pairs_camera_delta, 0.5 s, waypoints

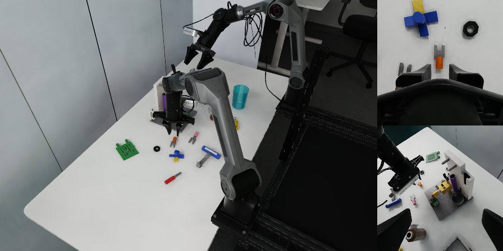R 19 -263 1205, -54 84 9, -49 -40 77, 100. L -58 25 1136, -1 76 65, -97 -18 19, 28. Camera 851, 0 -73 -69

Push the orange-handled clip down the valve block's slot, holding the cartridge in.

R: position x=+0 y=+0 z=+0 rotation rx=-0.1 ry=+0.0 rz=-0.3 | L: position x=+1 y=+19 z=+18 rotation rx=+0.1 ry=+0.2 rz=+0.1 grip=-1
